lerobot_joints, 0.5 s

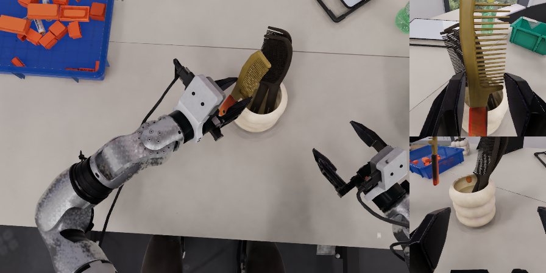R joints 2 -71 7 -16 68 0 27, 299 -161 148, 72 67 -20, 66 -74 -10, 82. L joints -52 50 -26 -20 -74 42 6, 348 15 201, 63 -71 -32, -73 -68 6, 35. Camera 142 47 835, 20 2 -98, 11 -99 0
{"right_j1.pos": 2.4, "right_j2.pos": -71.0, "right_j3.pos": 7.1, "right_j4.pos": -16.3, "right_j5.pos": 68.2, "right_j6.pos": -0.2, "right_j7.pos": 26.7, "right_grip.pos": 98, "left_j1.pos": -51.7, "left_j2.pos": 50.1, "left_j3.pos": -26.0, "left_j4.pos": -19.5, "left_j5.pos": -73.8, "left_j6.pos": 41.5, "left_j7.pos": 6.2, "left_grip.pos": 42}

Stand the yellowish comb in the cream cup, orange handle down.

{"right_j1.pos": 2.6, "right_j2.pos": -71.2, "right_j3.pos": 6.9, "right_j4.pos": -16.3, "right_j5.pos": 68.3, "right_j6.pos": -0.2, "right_j7.pos": 26.7, "right_grip.pos": 100, "left_j1.pos": -56.5, "left_j2.pos": 38.9, "left_j3.pos": -28.1, "left_j4.pos": -13.6, "left_j5.pos": -68.7, "left_j6.pos": 36.3, "left_j7.pos": 13.4, "left_grip.pos": 1}
